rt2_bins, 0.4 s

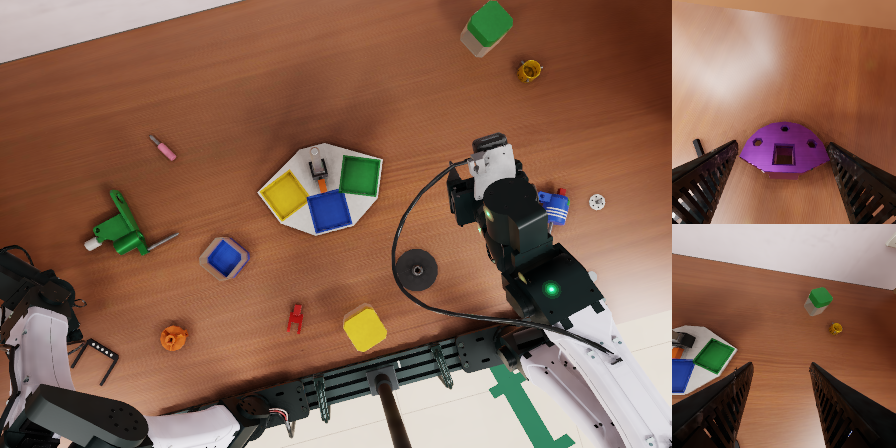R 328 -216 193, 76 -10 -65, 0 -99 15, 60. L 270 584 26, -14 62 -77, 98 20 -2, 93. Camera 263 22 888, 4 -1 -100, -26 -97 0

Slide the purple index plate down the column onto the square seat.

0 128 128 128 128 128 128 91 130 129 132 130 125 128 67
